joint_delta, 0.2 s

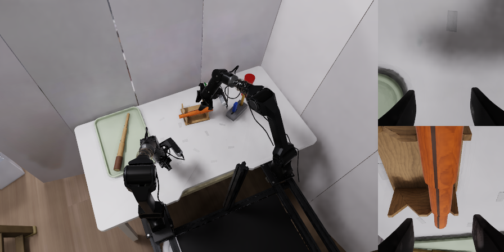R joints 16 127 -104 26 63 101, 444 -96 123, 5 42 -90, -99 11 -1, 47. L joints -20 88 -40 -15 40 67, 229 183 96, 5 -21 -98, -97 -24 0, 45. Camera -333 279 1292, 49 -20 -85, -38 -92 -1

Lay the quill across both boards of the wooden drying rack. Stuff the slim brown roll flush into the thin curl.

done
